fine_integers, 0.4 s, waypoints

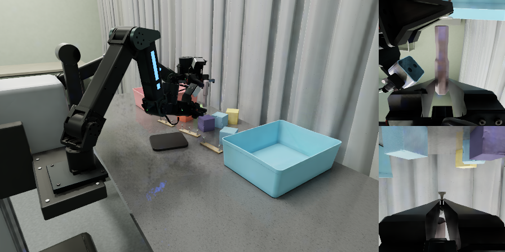R 506 -89 140, 96 -1 -26, 1 100 0, 5. L 512 -86 245, -16 -99 1, 98 -16 -6, 22. Camera -80 -836 470, 52 76 -39, 82 -57 -1
50628,-8909,14013,32,18383,-76,468,51181,-8629,24479,13017,11688,-13747,2173

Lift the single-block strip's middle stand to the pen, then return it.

50115,-10731,10457,362,18913,-232,0,51195,-8628,24457,13022,11691,-13739,0
